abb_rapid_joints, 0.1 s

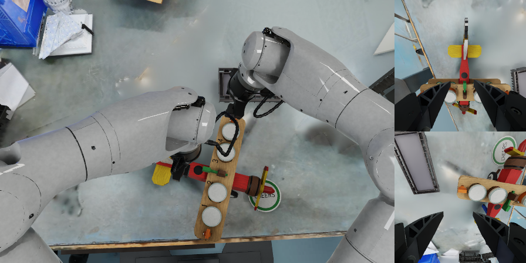R joints 38 -64 -49 -81 -108 -33 -55, 490 -92 237, 5 24 -97, -98 17 -1, 63. L joints 129 75 -141 -105 111 -39 57, 333 22 245, -2 1 -100, 96 -29 -2, 59. Camera 120 6 1026, 34 -2 -94, -5 -100 0
T_ROB_R: MoveAbsJ [37.6,-64.5,-49.1,-80.7,-107.7,-33.2,-55.1], vmax, fine, tool0;
T_ROB_R: g_MoveTo 63.0;
T_ROB_L: MoveAbsJ [129.0,74.6,-141.0,-105.3,110.9,-39.2,57.2], vmax, fine, tool0;
T_ROB_L: g_MoveTo 58.7;

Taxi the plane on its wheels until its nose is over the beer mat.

T_ROB_R: g_MoveTo 63.9;
T_ROB_L: MoveAbsJ [123.6,68.3,-143.5,-104.6,116.9,-39.4,68.3], vmax, fine, tool0;
T_ROB_L: g_MoveTo 60.2;
